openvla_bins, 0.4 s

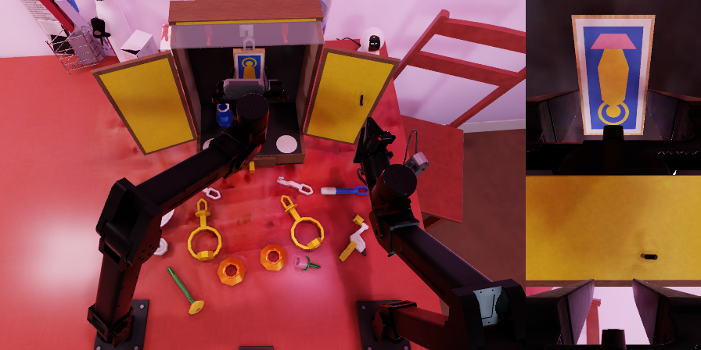R 236 -110 752, -6 -90 42, 2 -43 -90, 40. L -32 -244 778, -5 -90 44, -100 3 -5, 70. Camera 861, 2 -43 -90

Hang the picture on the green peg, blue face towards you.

128 128 128 128 128 128 117 126 122 129 130 127 129 82
